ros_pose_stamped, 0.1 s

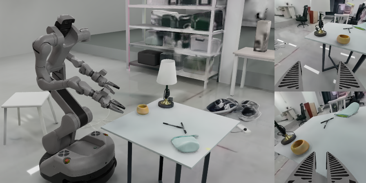R 528 -4 73, 75 43 -50, 31 -90 -31, 33. L 272 258 93, 81 27 -52, 32 -95 0, 119. Base. Camera 1551 -1396 845, -51 79 -34, 84 54 0
right_pose: {position: {x: 0.5280, y: -0.0038, z: 0.0725}, orientation: {x: -0.864, y: -0.068, z: -0.449, w: 0.216}}
right_gripper: {position: 0.0335}
left_pose: {position: {x: 0.2718, y: 0.2583, z: 0.0932}, orientation: {x: -0.862, y: -0.140, z: -0.481, w: 0.079}}
left_gripper: {position: 0.1189}
base: {forward: 0.0000, left: 0.0000, turn_left: 0.000}

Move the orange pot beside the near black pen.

right_pose: {position: {x: 0.5281, y: -0.0040, z: 0.0728}, orientation: {x: -0.864, y: -0.068, z: -0.449, w: 0.216}}
right_gripper: {position: 0.0358}
left_pose: {position: {x: 0.2719, y: 0.2582, z: 0.0933}, orientation: {x: -0.862, y: -0.139, z: -0.481, w: 0.078}}
base: {forward: 0.0101, left: 0.0002, turn_left: -0.010}
